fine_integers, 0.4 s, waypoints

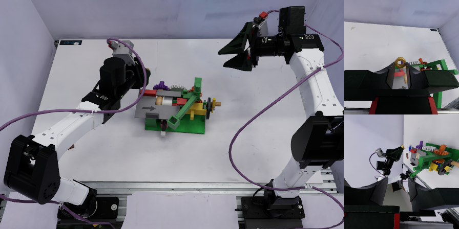R 384 -141 337, 31 87 -37, -4 -37 -93, 56. L 418 120 225, 88 -34 -33, -24 -92 30, 30. Camera -155 3 955, 48 2 -88, 0 -100 -2
38443,-14142,33716,-19428,2537,-2843,5595,41806,11998,22547,22880,-462,15209,2996

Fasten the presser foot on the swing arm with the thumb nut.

39568,-13383,34440,-19125,4543,-1384,5648,41930,7339,28843,20654,-147,16147,0
